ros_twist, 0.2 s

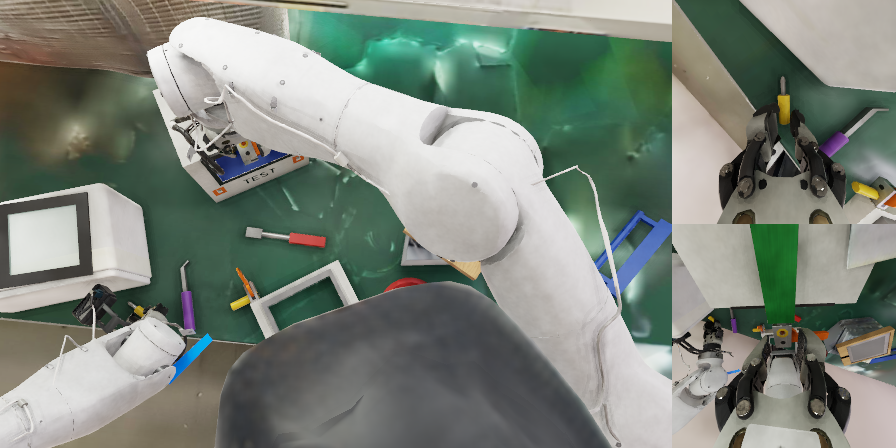R 495 28 288, 3 -1 -100, 6 -100 1, 36. L 331 338 16, 37 24 -90, 54 -84 0, 14. Camera 179 -8 1038, 19 -7 -98, -34 -94 0

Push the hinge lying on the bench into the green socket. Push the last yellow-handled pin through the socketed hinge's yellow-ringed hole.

right_twist: {linear: {x: -0.007, y: 0.001, z: -0.005}, angular: {x: -0.01, y: -0.02, z: 0.01}}
right_gripper: {position: 0.040}
left_twist: {linear: {x: 0.000, y: 0.000, z: 0.000}, angular: {x: 0.00, y: 0.00, z: 0.00}}
left_gripper: {position: 0.000}
